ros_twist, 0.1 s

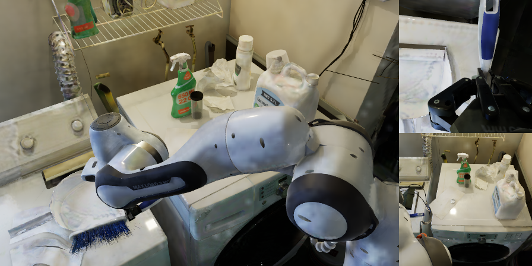R 456 399 126, -4 0 -100, -95 -30 4, 11. Camera -90 392 925, 68 -25 -69, -35 -94 0

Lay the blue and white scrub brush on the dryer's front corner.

twist: {linear: {x: -0.003, y: 0.019, z: -0.110}, angular: {x: 0.00, y: 0.00, z: 0.00}}
gripper: {position: 0.000}
